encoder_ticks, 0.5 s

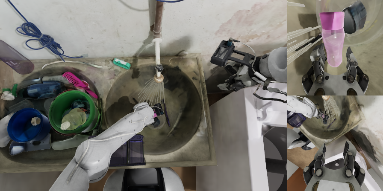R joints 61 -33 -44 -96 25 -24 71, 448 -277 334, 20 29 -93, 80 -59 -1, 60. L joints 32 -104 10 -24 39 -18 -49, 406 -1 -166, 9 2 -100, -95 -30 -9, 65. Camera 239 -2 854, 30 -1 -96, -3 -100 0
2744,1672,1545,960,2334,1772,2854,60,2408,870,2166,1773,2490,1843,1493,65

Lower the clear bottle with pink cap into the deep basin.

2744,1672,1545,960,2334,1772,2854,60,2349,994,2137,1505,2455,1927,1370,66
